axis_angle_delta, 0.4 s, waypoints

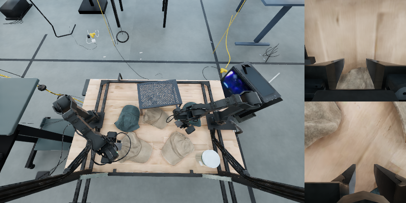R -28 -184 66, -4 20 -98, 84 53 8, 21. L -210 285 55, -9 2 -100, 100 -3 -9, 43. Camera -250 15 912, 42 1 -91, 2 -100 0

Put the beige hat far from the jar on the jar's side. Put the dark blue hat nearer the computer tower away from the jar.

right position: -0.2 -0.3 0.8; rotation: -0.71 -0.40 -0.58 2.2; gripper: 3.0
left position: 0.3 -0.3 0.6; rotation: -0.40 0.28 -0.87 7.4; gripper: 4.8
